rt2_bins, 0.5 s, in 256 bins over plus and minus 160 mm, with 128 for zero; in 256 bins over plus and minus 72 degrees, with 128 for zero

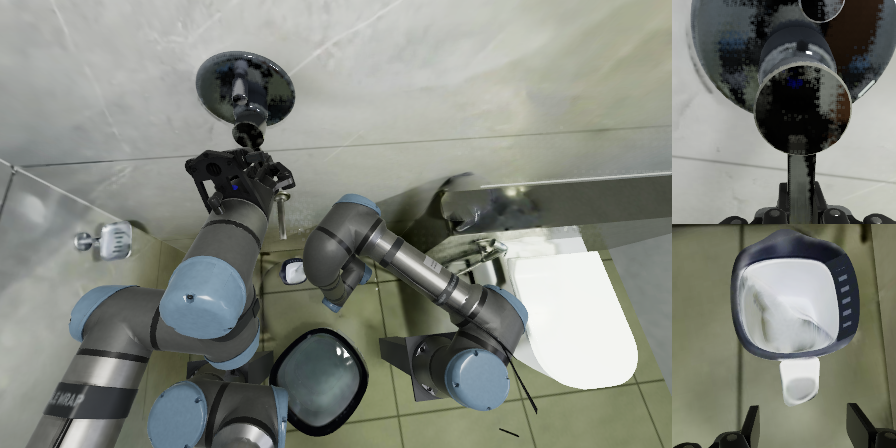R 393 17 179, 1 31 -95, 100 -1 0, 62. L 429 95 1032, 84 -11 -53, 0 -98 21, 18. Camera 142 11 1489, 33 -8 -94, -10 -99 5

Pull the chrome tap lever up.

0 128 128 128 128 128 128 77 110 128 128 128 128 128 140
